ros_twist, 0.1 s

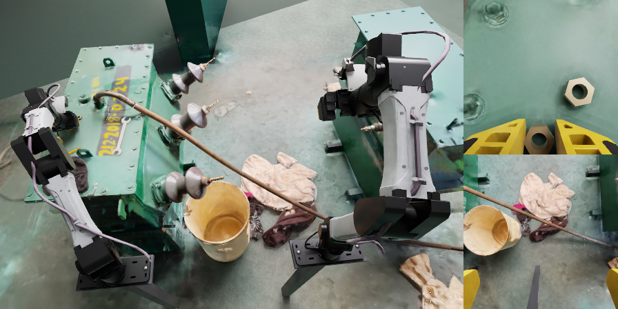R 270 -352 309, 47 -1 -88, 0 -100 1, 94. L 587 571 13, 57 9 -82, 16 -99 0, 21. Camera -193 -22 836, 56 -4 -83, -9 -100 -2

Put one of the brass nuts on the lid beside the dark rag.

right_twist: {linear: {x: 0.000, y: 0.000, z: 0.000}, angular: {x: 0.00, y: 0.00, z: 0.00}}
right_gripper: {position: 0.094}
left_twist: {linear: {x: -0.002, y: -0.001, z: 0.072}, angular: {x: -0.05, y: 0.11, z: -0.01}}
left_gripper: {position: 0.000}
